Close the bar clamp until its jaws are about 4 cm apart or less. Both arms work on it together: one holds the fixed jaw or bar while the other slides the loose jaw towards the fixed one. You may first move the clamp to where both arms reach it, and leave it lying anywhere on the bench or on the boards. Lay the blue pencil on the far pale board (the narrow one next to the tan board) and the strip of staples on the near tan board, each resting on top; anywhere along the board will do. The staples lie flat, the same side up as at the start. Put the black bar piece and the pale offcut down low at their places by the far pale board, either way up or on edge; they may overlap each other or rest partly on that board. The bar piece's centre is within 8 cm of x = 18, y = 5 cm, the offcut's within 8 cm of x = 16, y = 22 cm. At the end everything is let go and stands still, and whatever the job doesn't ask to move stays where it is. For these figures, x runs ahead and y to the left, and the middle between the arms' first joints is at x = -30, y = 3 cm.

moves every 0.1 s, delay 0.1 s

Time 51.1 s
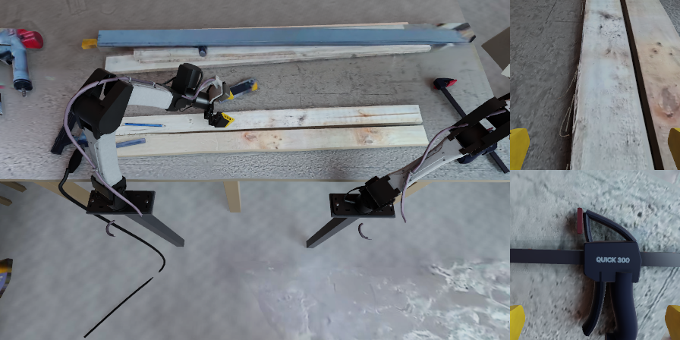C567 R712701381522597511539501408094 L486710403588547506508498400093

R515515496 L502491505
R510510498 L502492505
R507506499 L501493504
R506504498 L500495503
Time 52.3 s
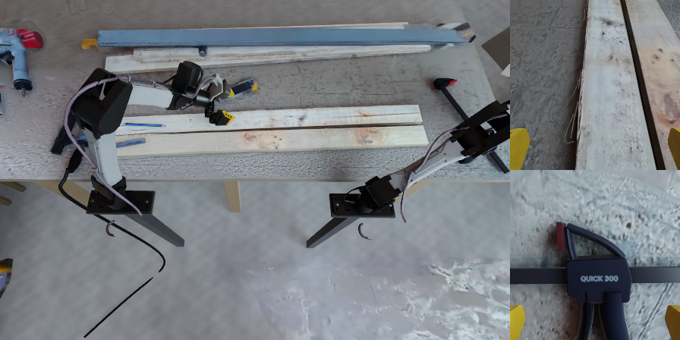C567 R716704379523597509538500407094 L487709404589546506508498400093

L500498501
L499498501
hold
L500498501
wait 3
R500505500
R499512499
R496528497
R491538494499499503500
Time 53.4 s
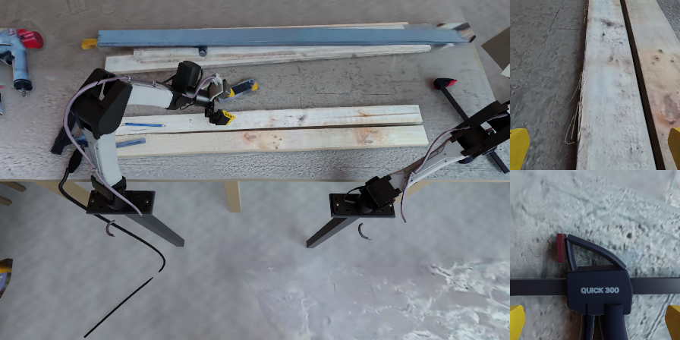C567 R718711380525596510537500407094 L487708404589545506508499400093

R491529493
R492516495
R494501497
R493497498
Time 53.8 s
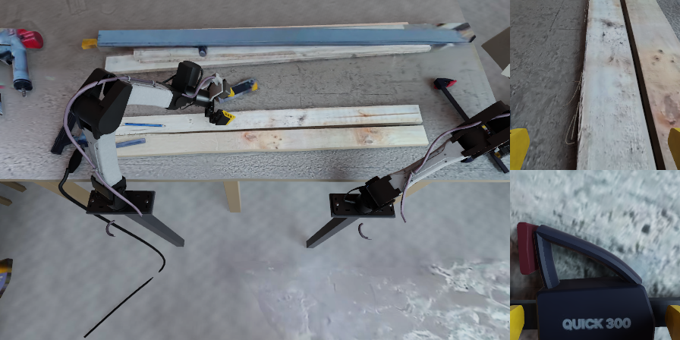C567 R718723379524597510537500407094 L487708404589545507508499400093

R492499497
R491502497
R491502497
R490501496499498502500
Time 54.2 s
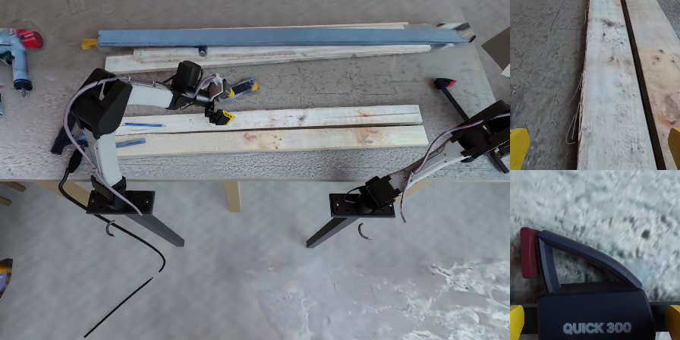C567 R718723380525596511537500407094 L487708404589545507508499400093

R490501496498498503500
R490501496498498503500
R490501496499498502500
R490501497499498502500
R490501496498498503500
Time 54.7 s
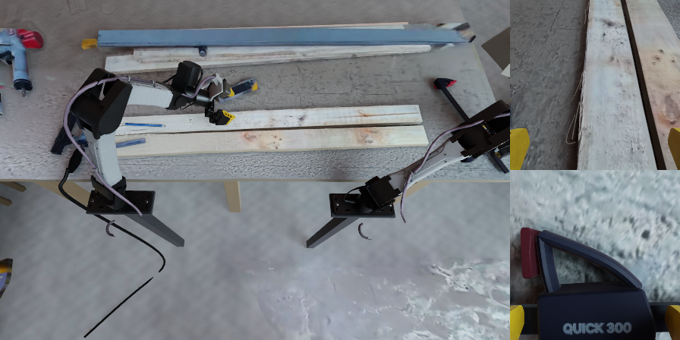C567 R717723379526596511537501407094 L487708404589545507508499400093

R493501497498498503500
R495501499
R497501499
R498501500
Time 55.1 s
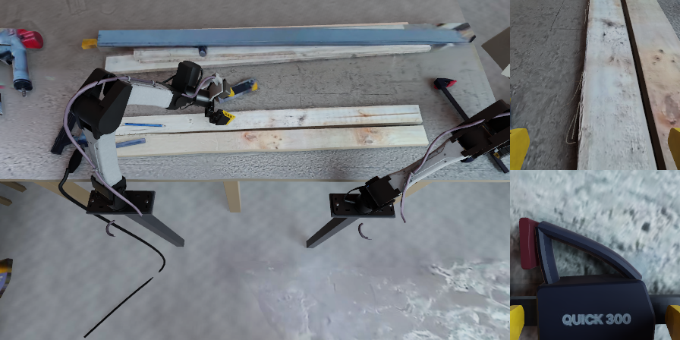C567 R717723379525596510537500407094 L487708404589545507508499400093

R498501500
R499501500500500500460
R499501500500500500460
R501501499500501499460
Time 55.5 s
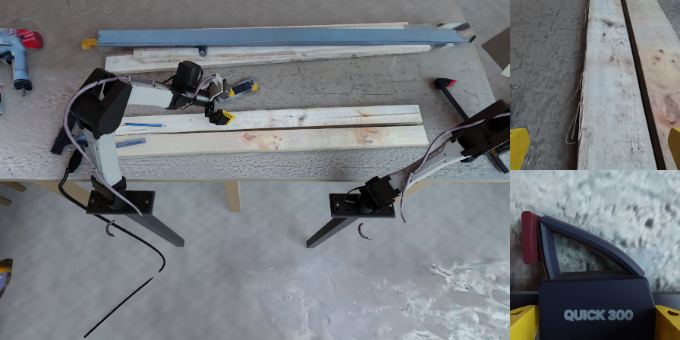C567 R716723379523597510538501408069 L487708404589545507508499400093

R501501499500501500460
R500501499500500500460
R501501500500500499460
hold
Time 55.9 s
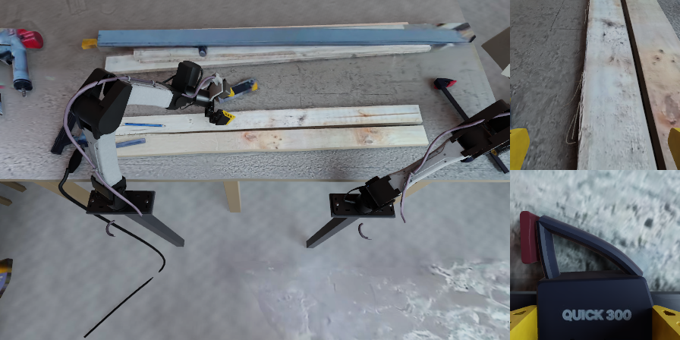C567 R716723379524597510538501408069 L487708404589545507508499400093

R499502499
R499502499
R499502499
R499502499
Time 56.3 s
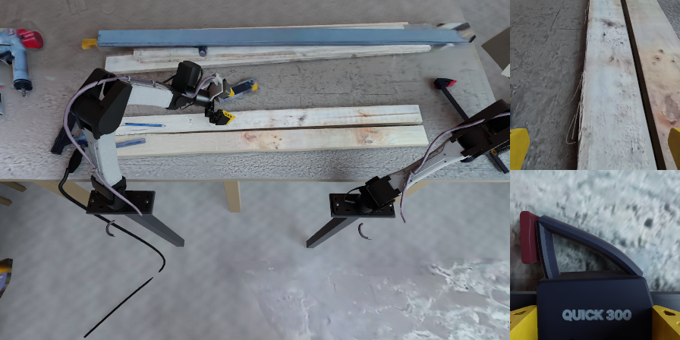C567 R716723379524597511538501408069 L487708404589545507508499400093

R500502498
R499502498
R499502499
R505480502501500497490
R510458504503501493490
R511443505503501493490
R514430506504500491490
R518428510506499489490
R519432518511500489490
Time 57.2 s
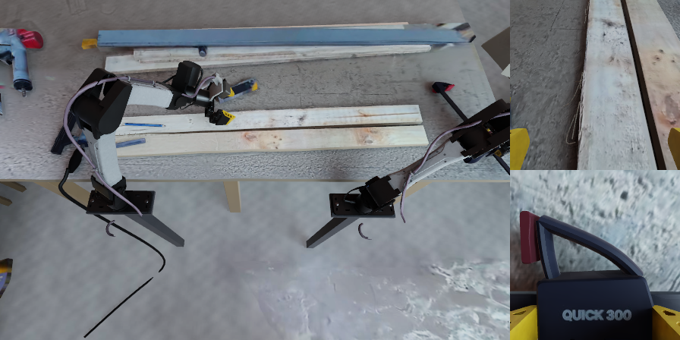C567 R713714373520598499539491408069 L487708404589545507508499400093

R513452521513501494490
R508472520513501498490
R507481520513501498490
R508481521514501497490
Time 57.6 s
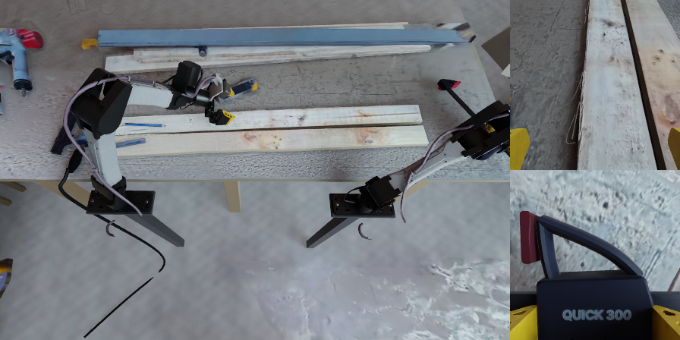C567 R714710372519598497539489409069 L487708404589545507508499400093

R509474523515501495490
R510468523515501494490
R510467523515501493490
R511468523516501493490
